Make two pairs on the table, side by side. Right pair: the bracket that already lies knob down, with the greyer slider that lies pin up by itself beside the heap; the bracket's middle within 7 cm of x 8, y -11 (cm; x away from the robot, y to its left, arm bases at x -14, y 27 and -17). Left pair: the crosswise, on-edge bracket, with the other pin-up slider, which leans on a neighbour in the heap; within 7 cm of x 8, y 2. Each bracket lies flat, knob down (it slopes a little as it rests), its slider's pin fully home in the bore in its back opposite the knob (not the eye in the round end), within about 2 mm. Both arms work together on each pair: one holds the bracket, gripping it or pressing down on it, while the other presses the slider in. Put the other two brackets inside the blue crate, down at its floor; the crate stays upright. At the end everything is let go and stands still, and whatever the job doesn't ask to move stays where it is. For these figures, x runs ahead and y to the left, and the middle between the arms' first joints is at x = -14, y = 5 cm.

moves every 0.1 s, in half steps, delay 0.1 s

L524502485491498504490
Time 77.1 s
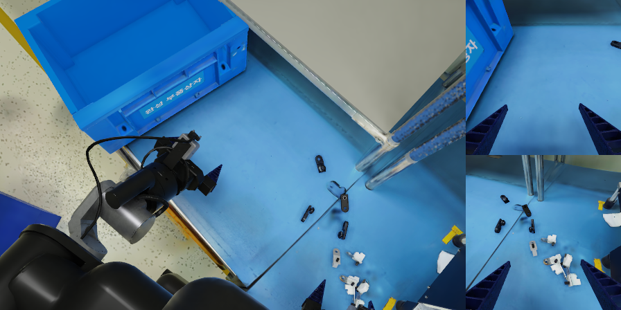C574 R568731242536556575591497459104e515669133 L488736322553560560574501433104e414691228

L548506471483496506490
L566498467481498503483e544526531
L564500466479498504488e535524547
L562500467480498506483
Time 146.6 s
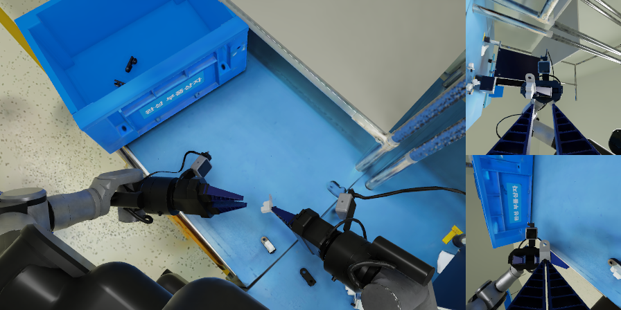C574 R526714284441555559541584463005e579680181 L512713288595468494472411536028e409688272

R464470528507512529497
R475482516503508519497
R498498504
hold
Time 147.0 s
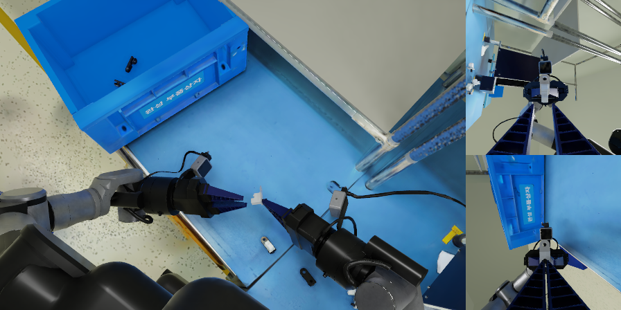C574 R521710288437545564527589464005e576683181 L512713288595468494472411536028e409688272

hold
L510496501501498497500
L520492501501494497500
L524490501
L525488498
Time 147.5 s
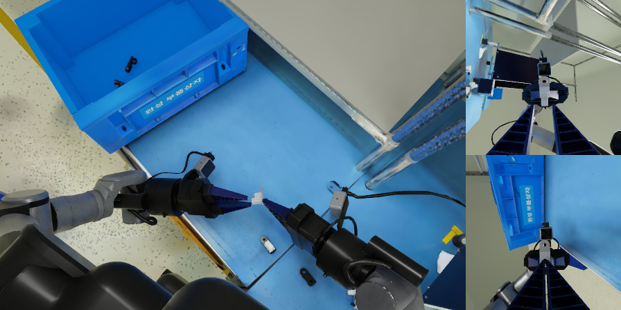C574 R521710288438545564527589464005e576683181 L514713288594467496471411535028e410689272

L523490499
L519490500
L510496501500500500472
L504498500499500498472
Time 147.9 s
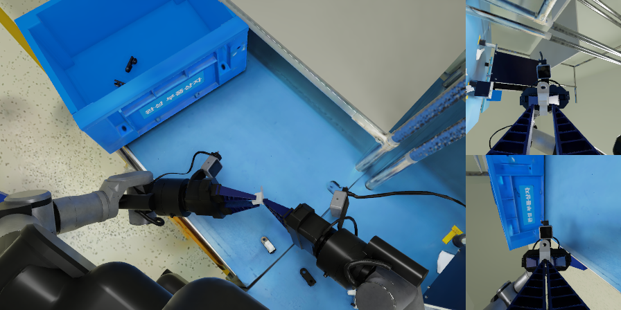C574 R522710288438545564527589464005e576683181 L519711288594467497470411535021e411689272

L502500499500500500486
L499500498500500500491
L499500498500500500491
L499500498500500500491
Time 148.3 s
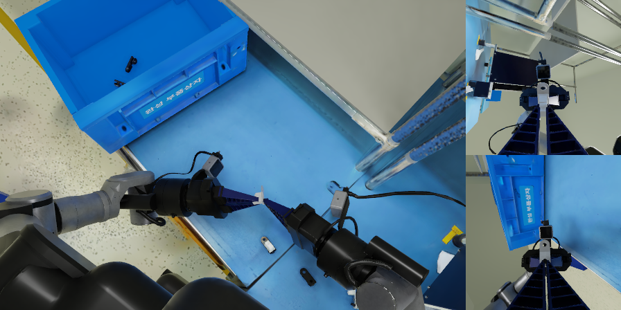C574 R522710288438545564527589464005e576683181 L519711288594467497470411535010e412689272

R497500499500500500521
R497500499500500500521
R501496497501500502514
R506494494
R518488484 L478504507495494515491
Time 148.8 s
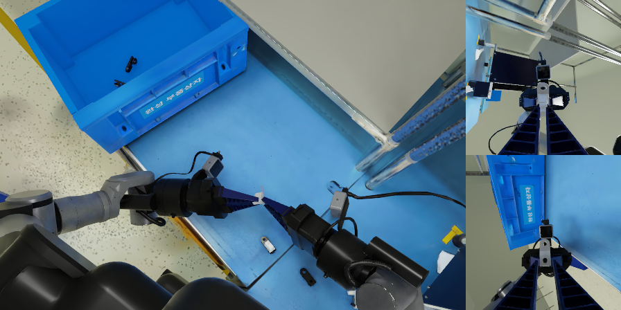C574 R522710288437544564527589464024e576683180 L519711288594467497470411535010e410688271

R526482474 L459506517491490530491
R515498476504502483500 L446492523495484532491
R504514481507502467500 L447480525498480530491
R490514478509500466500 L455474519500480529491
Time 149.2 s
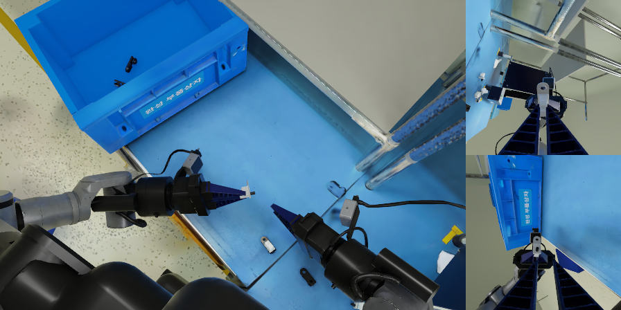C574 R526709284441547566531588465024e577680176 L512712291599484505483408536010e398681270

R492516477509500466500 L465468516501480528491
R493518474508498468500 L492482495495488529491
R496520472508496468500 L514500477487496532491
R499524469510496467505 L529506467483500532491
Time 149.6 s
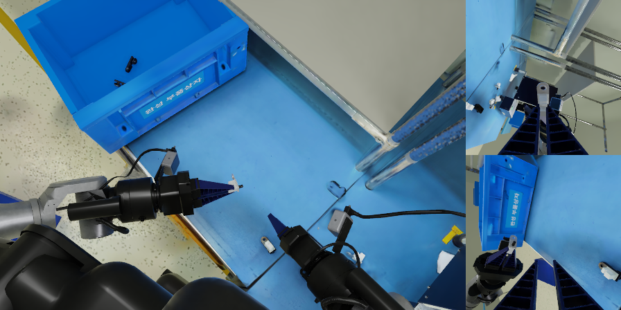C574 R526714279457557570556577471024e576680170 L506709293598511519503408538010e384667265

R498526468513496468505 L535512463483504532491
R501530464514494470500 L539514458481506529491
R503530460515494471500 L542516458481506529491
R508534457518494472500 L546520456482508531491
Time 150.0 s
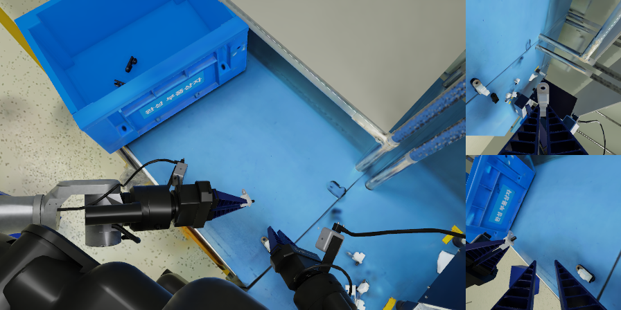C574 R527719273469559575575563481029e571679160 L513713286592537514526418551010e386666272

R508536454520492475500 L547520455482510531491
R516540451521492477500 L549518454482510528491
R522542450522490479500 L549518454482508528491e583556539
R526544448521488477505 L550522456482508528491e595558534
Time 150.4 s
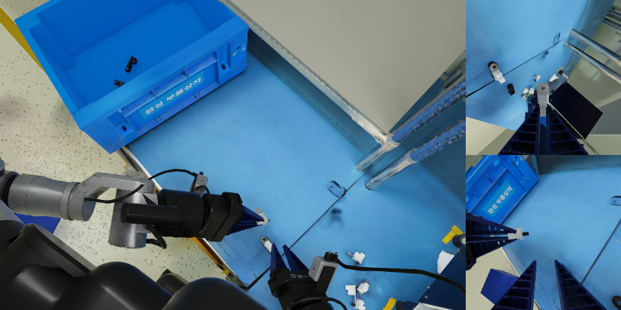C574 R531726265475550583587549496029e567672146 L522719277580559502547435560010e399673284

R530546450518486476505e514458474 L551522457482510528491
R532542451514482477500 L548526460483510530491
R538540452513478475500 L548524460483510530491
R541536460511474476500 L546528461483510530491
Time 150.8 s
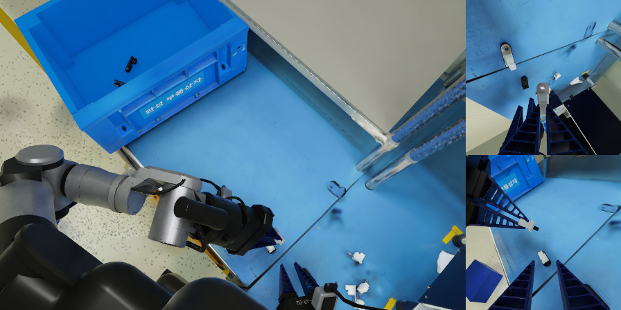C574 R537733255473542586594532514033e571663142 L531725267565575487564456564010e421682291

R542534461509474477500 L547530462485510529491e616516506
R544528465508472478500 L545530463486510530491e614512496
R545528466504470481500 L545530463486508530491
R529516482502482489500 L529518482492504517491
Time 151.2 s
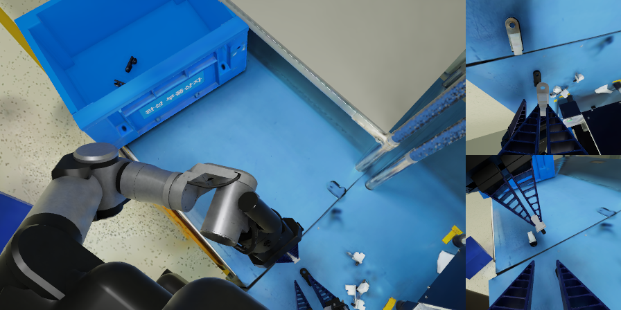C574 R545739247462541583593515535033e582656147 L541731257545585473576480562010e444685293

R522516486502484492500 L522518483494504516491
R522518483505480490500 L524524478493506519491
R532520484504482488500 L527520475494506516491
R517512489501490494500 L512514490495502510491
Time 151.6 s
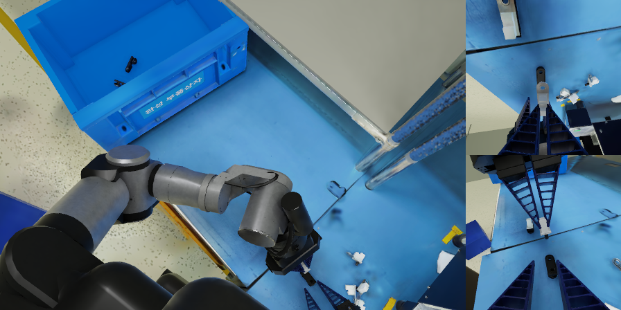C574 R550742244455542579588508546033e587653152 L546735253534588467579491560010e457684291

R509512496502492496500 L511512491497502507491
R506516498502492496500 L511514491498502508491
R509518499501494497500 L511512488495502508491e528484503
R506514498502494499500 L507512493497502507491e523482509
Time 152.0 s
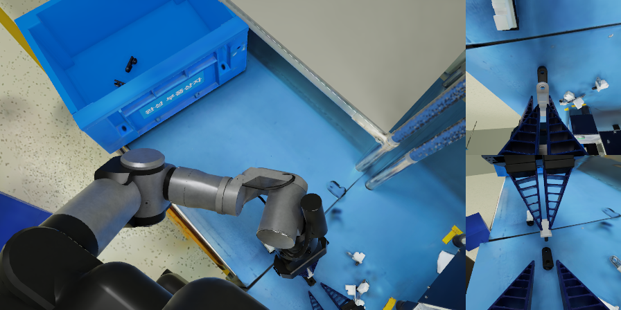C574 R553746242451542576585503553033e588655155 L549738250527589463581500559010e464682290

R506510498502494499500 L504512500
R504508500501496497500 L507508496499500503491
R504508500501496497500 L507506493498502504491
R502510499 L507508493498502504491
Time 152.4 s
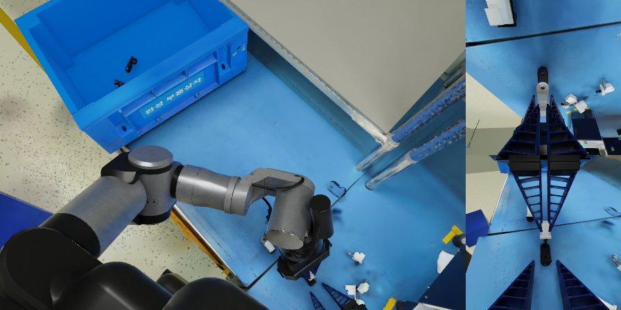C574 R554747242449542575583501556033e588656157 L549740249524589462581502558010e467680290

R504510500502496499500 L506508494499500506491e517484508
R502504499 L502504496e513482513
L502502506
L499502506
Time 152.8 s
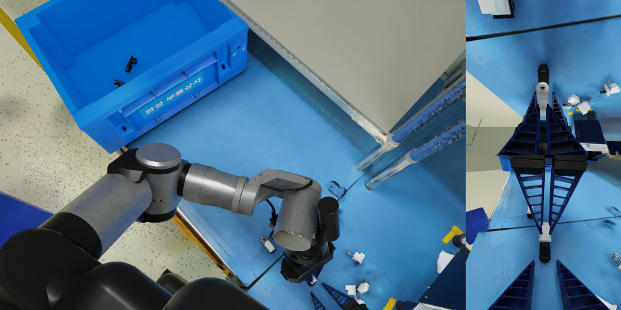C574 R554749242447542574581500558033e588657158 L551741247521589461582505557010e470678291

hold
hold
R496510505 L499504503499500498491
R492516510497502502500 L501508502
R490518511 L498508501
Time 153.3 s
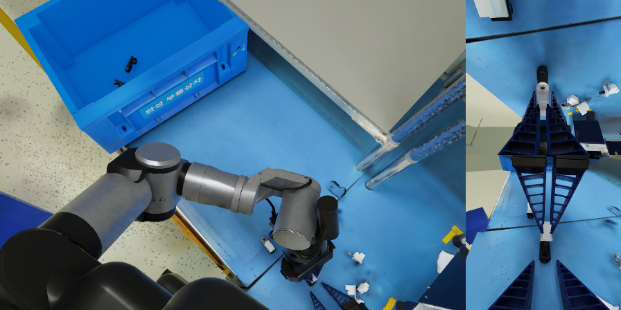C574 R554750242447542573581501558033e588658159 L551741248522589461582505557010e470678291

R495512508 L499506498
R495508508 L499506498499500498491
R495506508 L501508497e498490511
R494506509 L500508500499500498491e498488516
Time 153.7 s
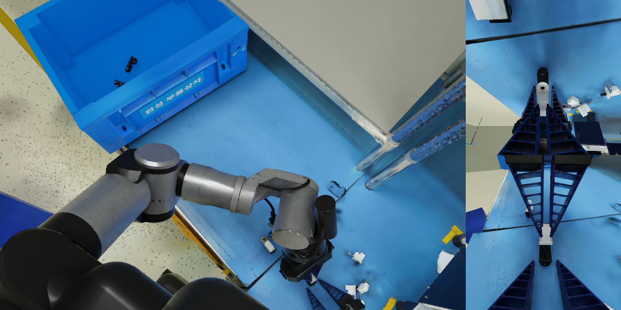C574 R552752244447543573582502558033e588660160 L551742247523589460582505557010e470679291

R497506507 L499506506
R497504507 L499508503499500498491
R496506505 L500510500496500498491
R496504505 L498510501
